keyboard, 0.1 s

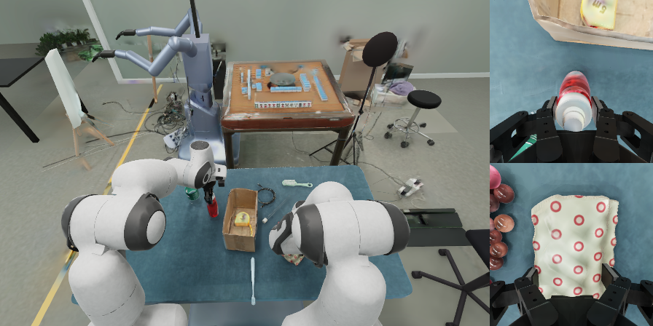R 192 1067 489, 0 100 0, 70 0 -71, 73. L -188 932 678, -1 100 0, 3 0 -100, 41. Camera 1086, -2 72 69, 100 3 0

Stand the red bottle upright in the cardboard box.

R> d10 s6 q2 x1 L> r15 x40
